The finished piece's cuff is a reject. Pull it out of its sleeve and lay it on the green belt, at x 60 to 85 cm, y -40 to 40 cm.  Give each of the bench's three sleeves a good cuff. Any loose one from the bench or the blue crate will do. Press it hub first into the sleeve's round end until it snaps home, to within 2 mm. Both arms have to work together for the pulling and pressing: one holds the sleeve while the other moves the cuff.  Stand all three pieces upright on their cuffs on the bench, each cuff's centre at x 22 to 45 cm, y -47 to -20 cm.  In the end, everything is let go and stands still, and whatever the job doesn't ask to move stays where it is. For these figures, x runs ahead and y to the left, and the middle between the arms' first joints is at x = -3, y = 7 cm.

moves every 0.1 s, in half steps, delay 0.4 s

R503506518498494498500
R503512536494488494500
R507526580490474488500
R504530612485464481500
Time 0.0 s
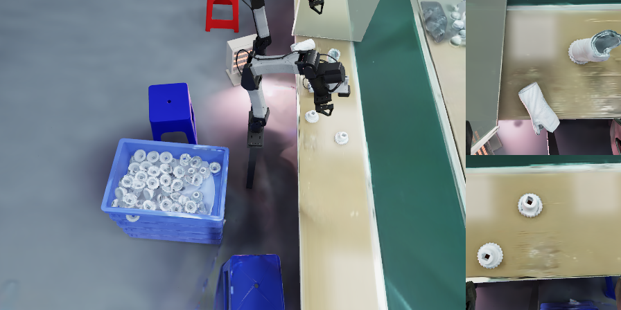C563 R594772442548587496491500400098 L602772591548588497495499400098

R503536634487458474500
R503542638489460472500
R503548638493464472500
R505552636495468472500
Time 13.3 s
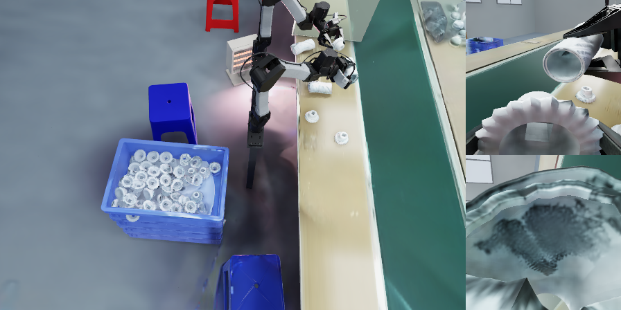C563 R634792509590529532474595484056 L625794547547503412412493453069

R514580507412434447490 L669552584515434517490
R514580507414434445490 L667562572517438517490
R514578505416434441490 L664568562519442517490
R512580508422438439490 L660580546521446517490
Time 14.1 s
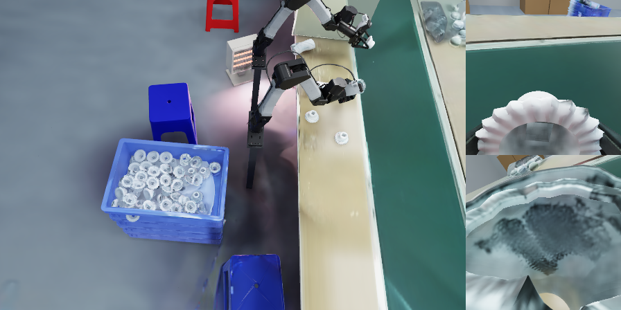C563 R645819501580526555540545420056 L677815571586530459463484409069

R501556518485480485490 L582590511520470505490
R503532514494486488490 L552576508514478503490
R504516512498488490490 L534568505510486502490
R502514510498490496490 L520552497506492500490
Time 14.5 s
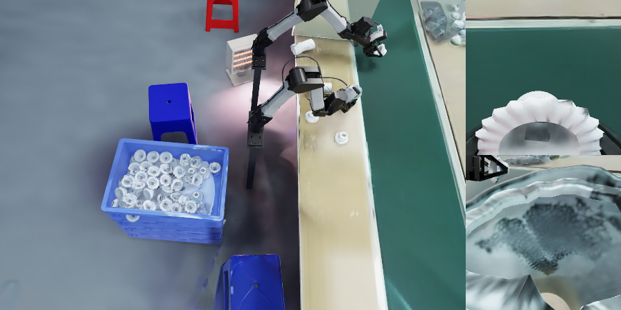C563 R646833500573524563562513423056 L699831573588544481483491402069

R502512508498492498490 L516540491504496498490
R502512508498492498490 L514522487
R502512508498492500490 L514512487
R502512508498492500490 L513510485
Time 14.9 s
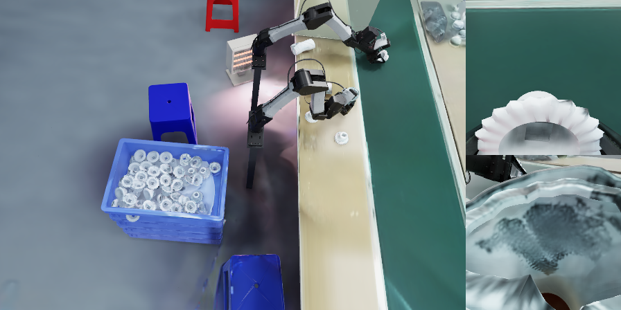C563 R646838501572523565566507425056 L706843576588547492493497400069

R502512508500494500490 L513510485
R500512506500496500533 L513510485
R498512504500496500533 L511512486
R496512502498498502527 L508512488
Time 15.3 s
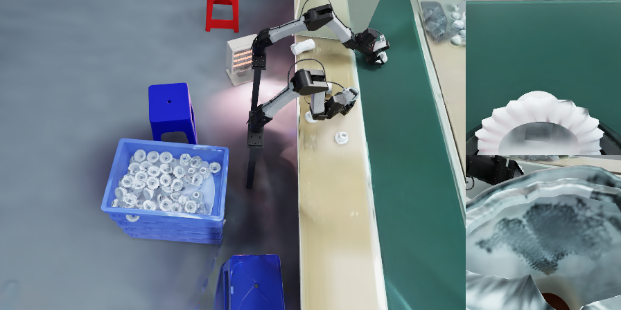C563 R647837501571523566567506426056 L706846577588548494494498400069

L504510492
R500492502 L500510496
R500490502 L498510498
R500490502 L498510498
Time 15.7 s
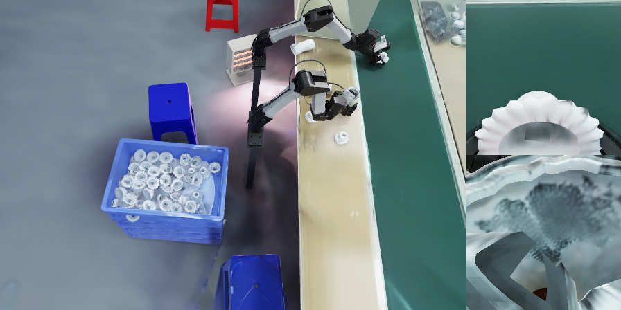C563 R647839502570523567568506427087 L707846576588546494495498400069

R500492502 L498510498500500502527
R502490502 L498510498500500502527
R502490500 L498508498500500502522
R502490500
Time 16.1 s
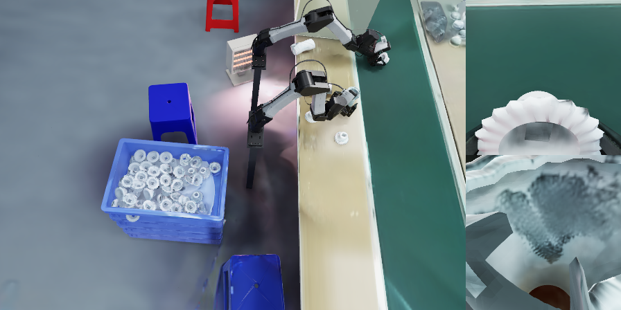C563 R646840502570524568568506427088 L708846575589546495495499400069

R502490500 L500488504
R502490502 L502486504
R490482490 L502486504
R477476477 L500488504
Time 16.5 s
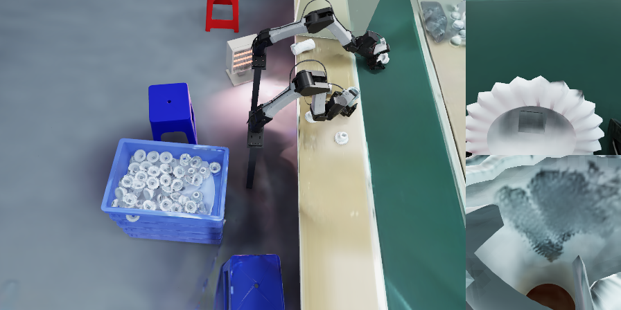C563 R646841502570524568568506427088 L707849574588547495494499400094

R442462454500502502500 L490470504
R413460433498506508500 L480452505
R387456432497516516500 L450414504498506496500
R374452439495522520500 L428366505498512490500
R372456449491530526492 L408334499493526480500
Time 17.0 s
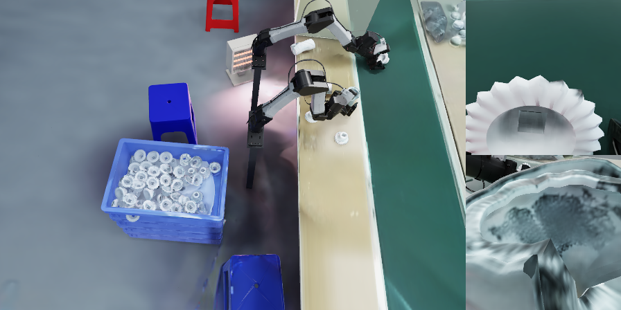C563 R645837500570523568568506427088 L707849574588547495494499400094

R378462449487536527492 L392326496491540472500
R390466448485540525492 L372354499491552472500
R398472448485540523500 L358384497491558474500
R402482454481536525494 L355404487495562474500
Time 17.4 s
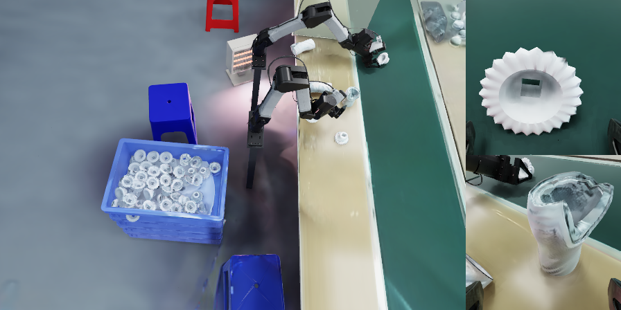C563 R628829491571530563563511424088 L699846574586551494494498400094

R404490456479536525500 L355406477497564472500
R422516461475532525493 L381420474499556474500
R445526464471530523495 L405434476499546478500
R477536471473526519495 L439464478501532486500
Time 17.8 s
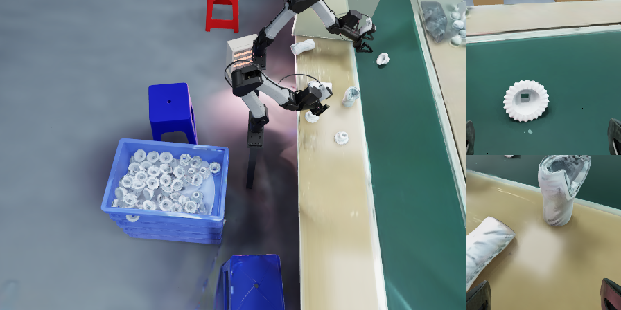C563 R606821484574547549548514414078 L682820576590536475475495403094

R495542474476522513500 L461484483502522494500
R505530478484518507500 L476492491502512496500
R505526484488514506500 L480492497502508496500
R504520488492510504500 L482492499500506496500
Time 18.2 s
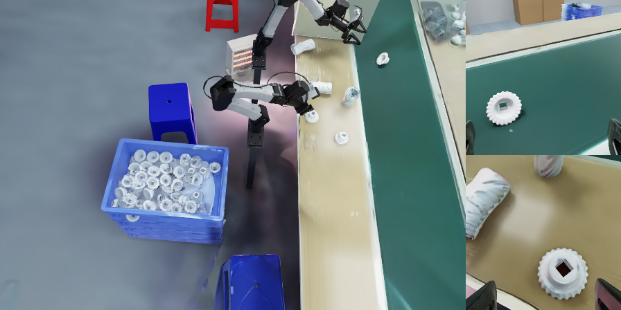C563 R588822480569565532536509407069 L664806575584523451451497413094

R502520492494508506500 L482492501
R500518494496506504500 L486490501
R500518496498504504500 L492490500
R498516496498504504500 L496494500
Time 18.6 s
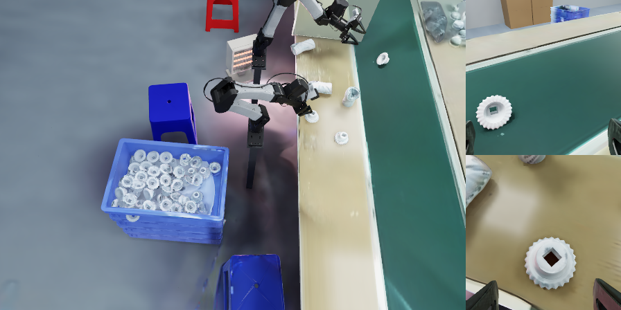C563 R588825478569569524530503405067 L662806573582522447446498416094

R496516496498502506500
R496512498
R496508498
R496504498
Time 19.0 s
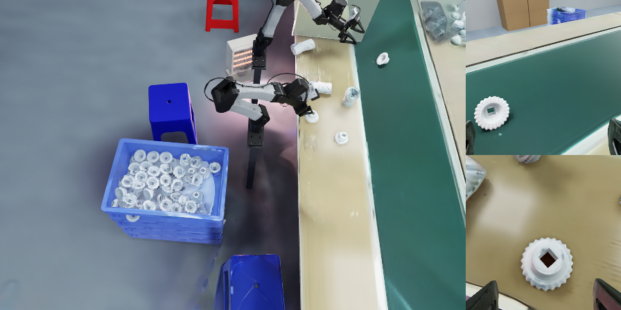C563 R589825477569569522528502404067 L660805573581521445444498417094

R498504500
hold
hold
hold
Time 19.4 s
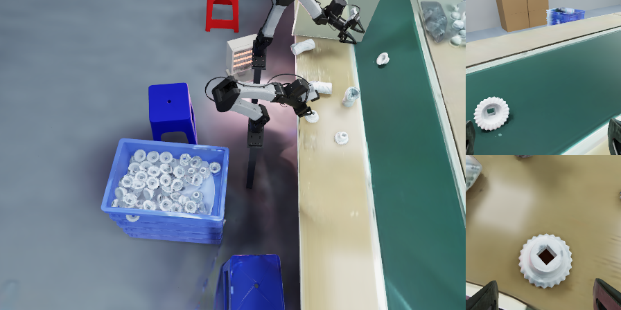C563 R588827477568571520527501404067 L660805573581520445444499417094

hold
R508512502 L486498495498504500500
R516526503 L471492487496510498500
R530550507 L435480468490522494500
R540568508 L408466453486534489500
R538572509 L382460438484546491500
R532570507498502504500 L367462429482554493500
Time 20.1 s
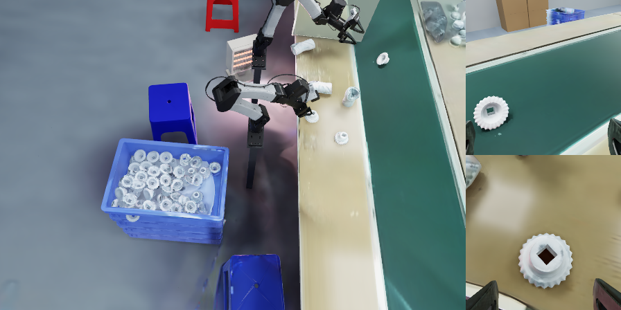C563 R588827477568571520527501404067 L659805573581520445444499417094

R524544505 L359462425484560495500
R516530501 L355464423484564497500
R508512500 L373468421488562498500
R506504500 L389474418490558502500
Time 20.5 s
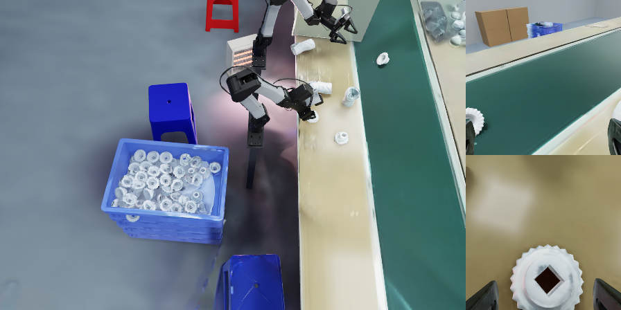C563 R596839479568571520527501404067 L644799567573510432432500427094

R504498498 L425486429494544506500
R504498498 L450494436496532508500
R504498498 L475500461496518508500
R504498498 L489506476498510508500
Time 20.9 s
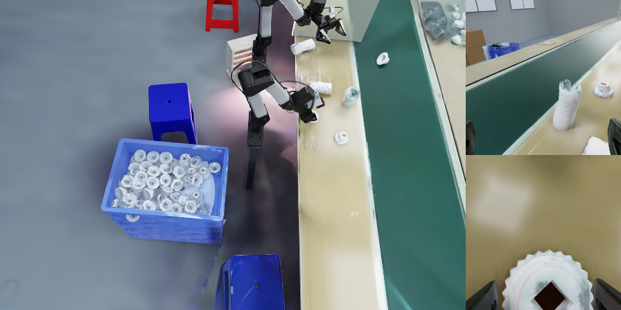C563 R598844480567572520527501404067 L625792557554501416416502446094

R504498498500500500460 L496508488498506508500
R502500498500500500460 L498506488498506508500
R502500500500500500460 L498506490498504508500
R502498502500500500460 L498506490498504506500
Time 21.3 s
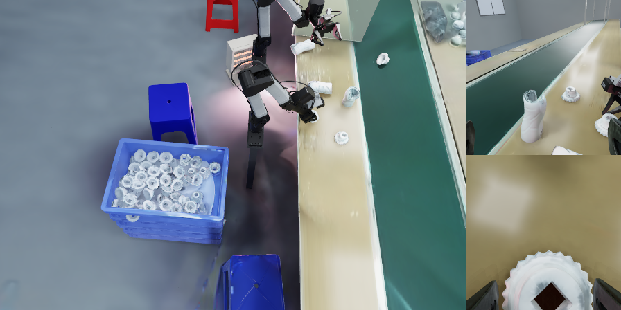C563 R598844480567571520527502404067 L616789548537499407407502463094

R502498500500500500460 L500506492498504506500
R504496500500500498460 L500506496
R504476502510506500490 L502506498
R502456502520510499490 L504506498
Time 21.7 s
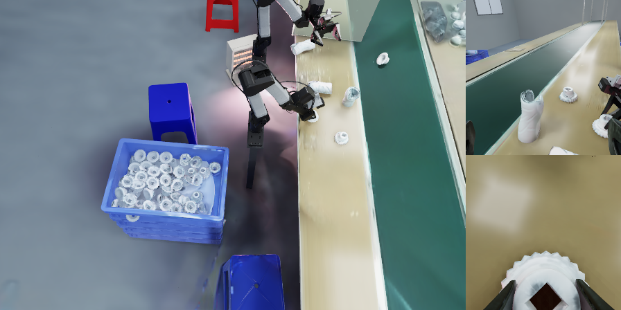C563 R598844480567572520527501404041 L615789548536499407407501464094

R508404510546522498490 L504504500
R523356517568532495490
R546322542590534495490
R552316562604532498490
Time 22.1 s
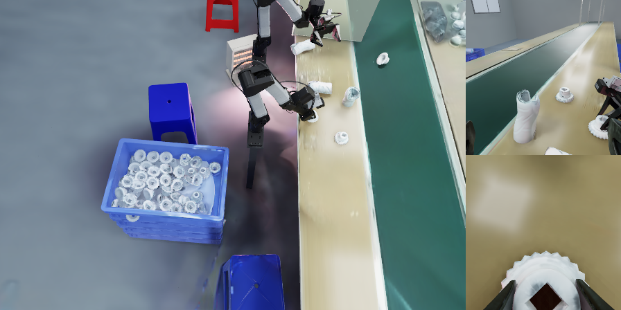C563 R597844479566573520526503403041 L615790547535500406406499465094

R559340588609522512490
R562358604609512520490
R573384621603502530490
R575402633599492534490
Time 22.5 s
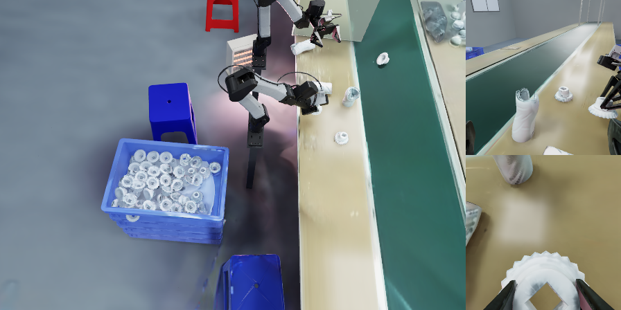C563 R601825481570565529509532406041 L615790547535500406406498465094

R566414650596482542490
R552422656592476549490
R520434661584468553490
R494446662576462555490
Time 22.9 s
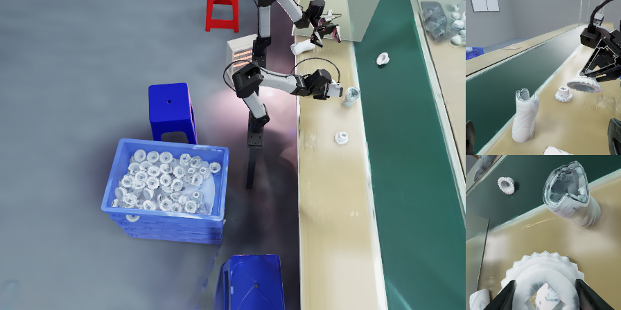C563 R615804495570549551497574433041 L615790547535500406406498465094

R473462633558464550490
R466472601542470542490
R474474559525480527490
R485472535517488513490
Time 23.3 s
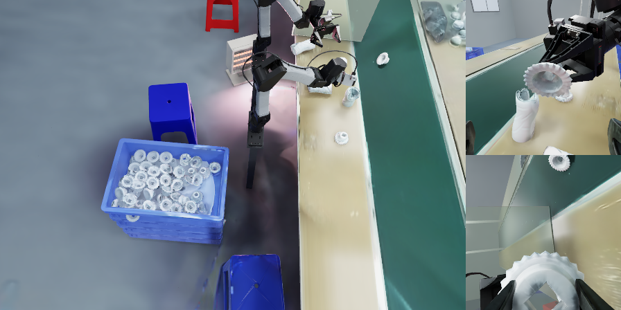C563 R625796516559535573487593466041 L615790547535500406406498465094

R491476520510492504490
R493478516506492500490
R493482514504492498490
R495482514504492498490
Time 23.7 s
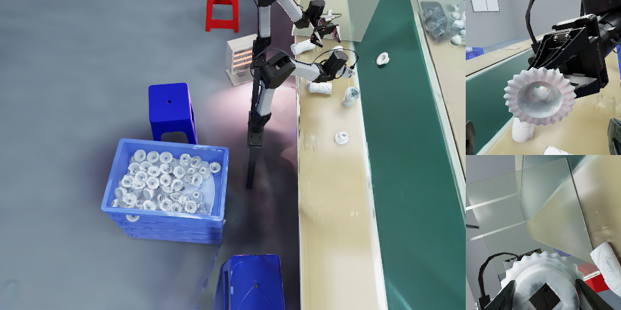C563 R622793533540527587467594487041 L615790547535500406406498465094

R494486512502494498490
R496492508
R498498504
hold
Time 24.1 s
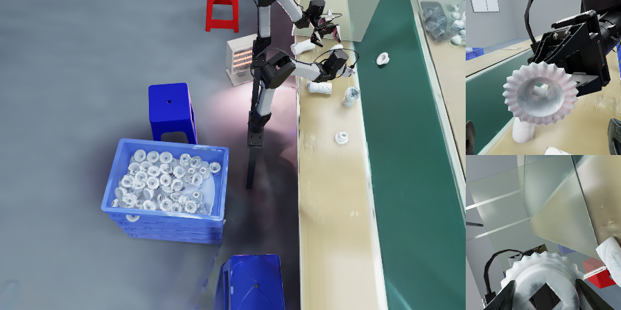C563 R622792533539525588466593489041 L615790547535500406406498465094

hold
hold
hold
hold
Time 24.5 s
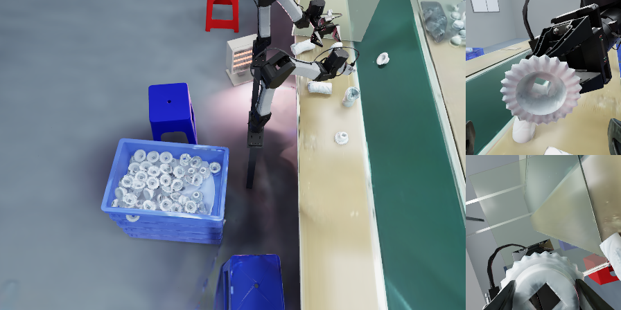C563 R621790535537524590467594489041 L615790547535500406406498465094

L503498486
L509496474
L518494451
L530494439
L530498447500492502500
L529502463500490502500
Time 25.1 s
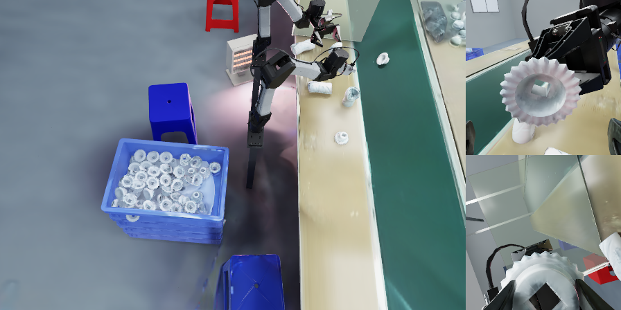C563 R621790535537524590467594489041 L615790546534500406406499466094

L521504483500490502500
L516504495500492502500
L510502500500492502500
L508502500
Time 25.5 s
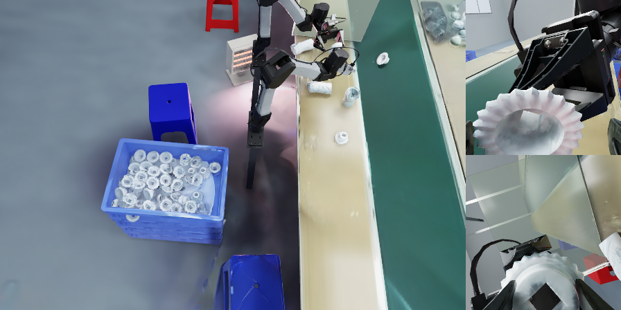C563 R621790535537524590467594489041 L617788536531499405405499469094

L506502500
L504502498
L504502498500498502460
L502502500500498500460
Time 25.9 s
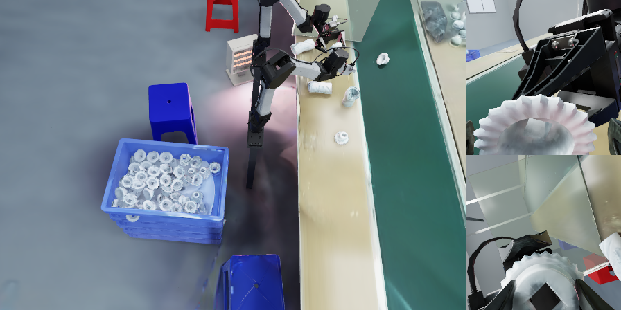C563 R621790535537524590467594489041 L619789535533499406406499467094

L500500500500500500460
L500500500500500500460
L500500500500500500460
L500500500500500500460
